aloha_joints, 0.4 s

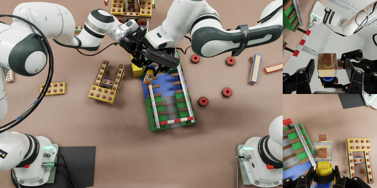R joints -26 63 94 -116 -47 117 -82, 304 -12 248, -27 33 -91, 28 93 26, 45. L joints -28 42 -6 -95 -76 85 21, 352 -21 232, -71 -70 -3, 28 -33 90, 61. Camera -93 19 1035, 35 1 -94, 0 -100 -1
[-0.484, 0.727, -0.103, -1.664, -1.318, 1.484, 0.359, 0.69, -0.447, 1.100, 1.642, -2.020, -0.821, 2.049, -1.428, 0.51]

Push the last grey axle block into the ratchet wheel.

[-0.443, 0.723, -0.078, -1.633, -1.271, 1.432, 0.334, 0.69, -0.452, 1.101, 1.643, -2.024, -0.807, 2.049, -1.425, 0.05]
